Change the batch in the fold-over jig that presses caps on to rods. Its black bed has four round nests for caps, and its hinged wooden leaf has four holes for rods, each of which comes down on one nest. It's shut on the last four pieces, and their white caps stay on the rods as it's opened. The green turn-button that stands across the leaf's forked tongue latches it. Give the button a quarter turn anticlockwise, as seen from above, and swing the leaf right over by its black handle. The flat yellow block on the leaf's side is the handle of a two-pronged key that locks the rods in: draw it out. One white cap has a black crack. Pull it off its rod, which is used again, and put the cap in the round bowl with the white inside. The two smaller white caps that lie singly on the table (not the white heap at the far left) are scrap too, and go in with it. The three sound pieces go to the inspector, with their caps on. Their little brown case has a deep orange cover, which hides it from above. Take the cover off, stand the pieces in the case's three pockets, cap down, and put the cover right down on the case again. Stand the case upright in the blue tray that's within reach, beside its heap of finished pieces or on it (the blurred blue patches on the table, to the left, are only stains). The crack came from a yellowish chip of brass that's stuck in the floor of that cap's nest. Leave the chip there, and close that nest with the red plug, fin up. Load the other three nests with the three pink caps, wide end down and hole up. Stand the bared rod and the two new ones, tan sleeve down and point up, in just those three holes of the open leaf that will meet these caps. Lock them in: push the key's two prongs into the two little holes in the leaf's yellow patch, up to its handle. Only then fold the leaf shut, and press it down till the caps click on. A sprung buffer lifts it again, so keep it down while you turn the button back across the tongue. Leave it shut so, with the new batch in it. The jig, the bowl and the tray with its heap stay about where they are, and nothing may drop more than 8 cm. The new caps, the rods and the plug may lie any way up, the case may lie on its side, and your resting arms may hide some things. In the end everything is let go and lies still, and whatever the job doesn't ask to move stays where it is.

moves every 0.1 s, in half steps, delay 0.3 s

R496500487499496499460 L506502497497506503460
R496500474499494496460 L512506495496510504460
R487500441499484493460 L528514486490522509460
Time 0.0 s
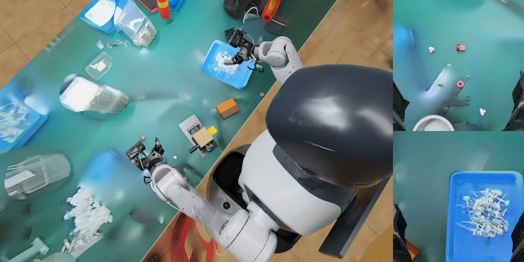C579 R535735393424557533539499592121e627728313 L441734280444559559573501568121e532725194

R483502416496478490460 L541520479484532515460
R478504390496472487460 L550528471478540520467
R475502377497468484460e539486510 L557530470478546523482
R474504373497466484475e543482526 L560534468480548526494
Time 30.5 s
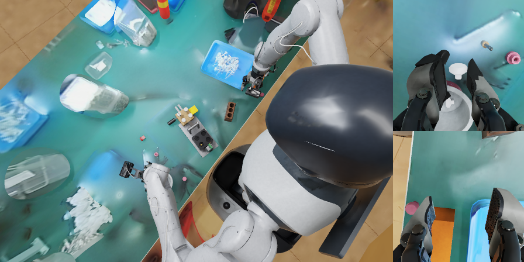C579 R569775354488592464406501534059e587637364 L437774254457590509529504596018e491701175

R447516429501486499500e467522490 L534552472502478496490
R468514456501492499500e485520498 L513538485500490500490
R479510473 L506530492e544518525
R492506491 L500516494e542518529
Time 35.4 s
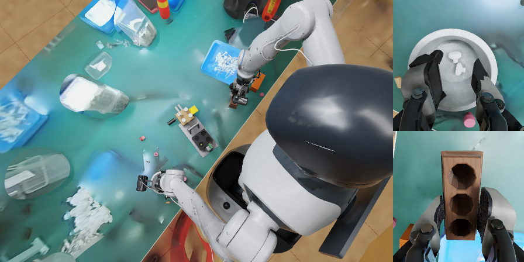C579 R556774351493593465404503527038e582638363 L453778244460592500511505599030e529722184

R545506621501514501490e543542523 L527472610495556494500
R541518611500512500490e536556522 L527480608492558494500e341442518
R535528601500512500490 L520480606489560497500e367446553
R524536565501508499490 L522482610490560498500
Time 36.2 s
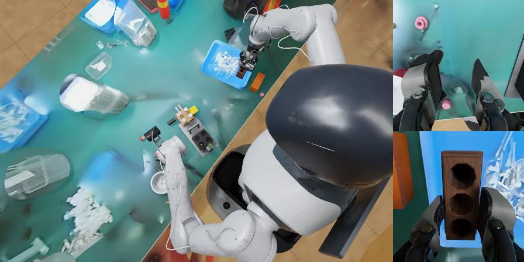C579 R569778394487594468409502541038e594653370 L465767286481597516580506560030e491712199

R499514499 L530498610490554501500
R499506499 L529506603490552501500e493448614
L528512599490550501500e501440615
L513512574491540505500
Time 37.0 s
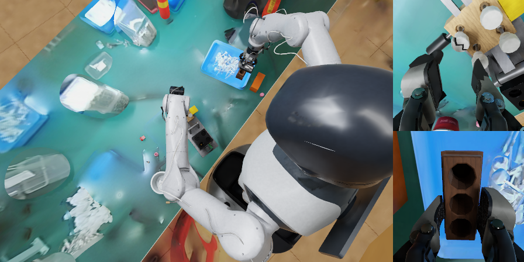C579 R570784395487594467409502542038e593661370 L477770325493599510599509486030e486697241

hold
hold
hold
hold
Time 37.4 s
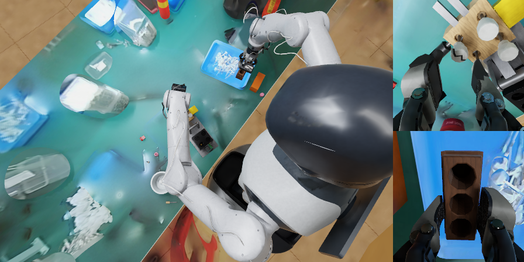C579 R570784395487594467409502542038e593661370 L477770328493599509598509483030e488695245

hold
R500500500500500500514
R500500500500500500513
R500494500500500500510
R500488500
R489474491496502501500
R480464481494506503500
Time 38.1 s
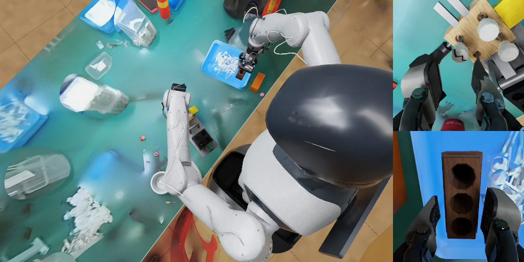C579 R569784394486593467409502542049e594660370 L477770328493599510598509483030e488695245

R451458461488510508500
R431460441482514510500
R413472428480516513460
R405482422478516514460e507502502
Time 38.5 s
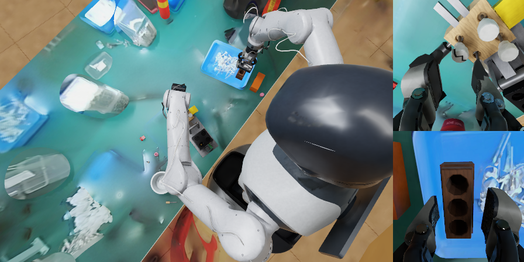C579 R565779391484592464411502545050e594656370 L477770328493599510598509483030e488695245

R402490416478516514464e508514503
R401494414478518517483
R407500412479516516500
R409504412479514516500
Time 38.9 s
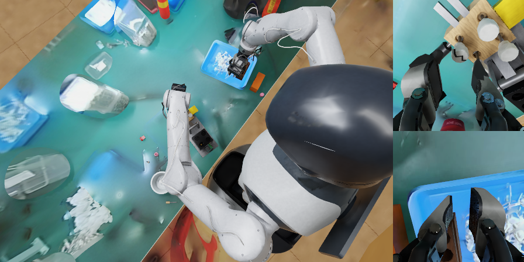C579 R547773376470584454417501556011e594654370 L477770328493599510598509483030e488695245

R408506411479514516500e493544498
R408512413481516517500e494552497
R405514413481518520500
R411522411481516517500
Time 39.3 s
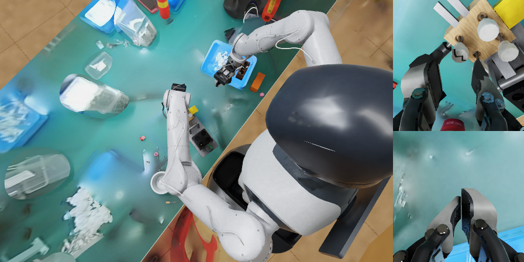C579 R526772359454571448425499566000e592659370 L477770328493599510598509483030e488695245

R425532420482512516500
R434540433487512515500e477578475
R461540457491508508500e488564478
R481534474493504504500
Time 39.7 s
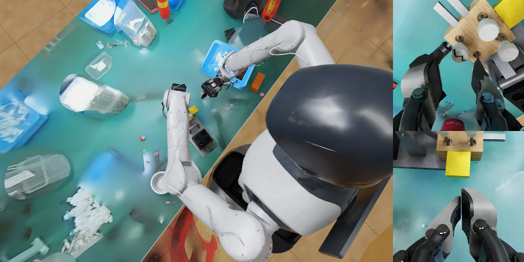C579 R506774343437556446434498575000e588670367 L477770328493599510598509483030e488695245

R493522493
R499512496
R500504500
hold
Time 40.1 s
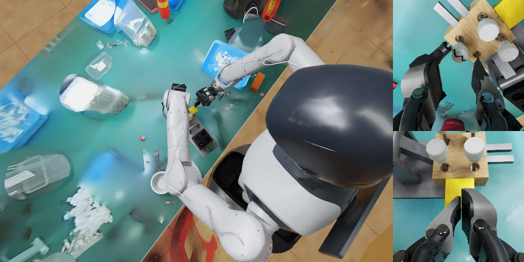C579 R498780336431549446438499579000e585681364 L477770328493599510598509483030e488695245

hold
hold
L500504500
R500502500 L499508501
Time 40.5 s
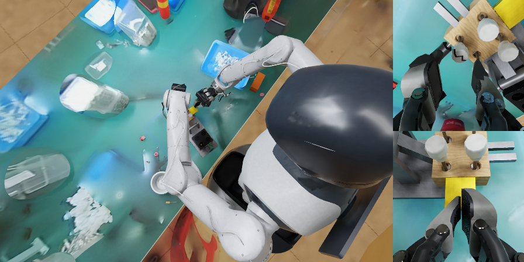C579 R498781336431549447438499579000e584682363 L477770328493599510598509483030e488695245

L497518500
R500504500 L497524500
L500530497e498494504
L503532497e500494506
L494522497
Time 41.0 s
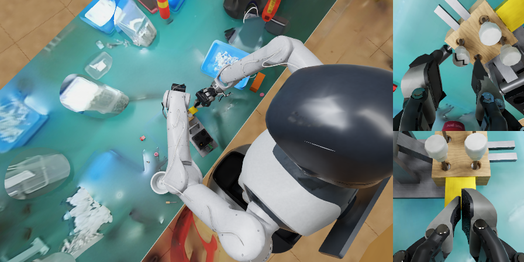C579 R498781336431549446438499579000e584683363 L477772329493599510598509483030e488695246

L496516498
L500508500
L499504499
L500504497500500500481
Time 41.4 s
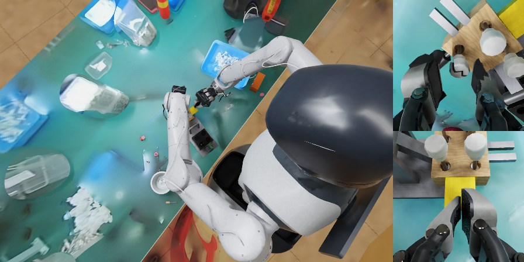C579 R498782336431549446438499579000e584683363 L477777328493599510598509483030e489695247

L500504497500500500481
L500502497500500500488
L500502497500500500489
L500504497500500500489
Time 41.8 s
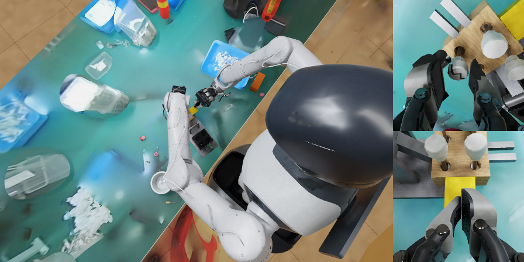C579 R498782336431549446438499579000e584683363 L477778329493599510598509483023e489695247

L500504497500500500489
L499502499
L500502500
L501500501
L500496503e493486507
L500492503e491484505
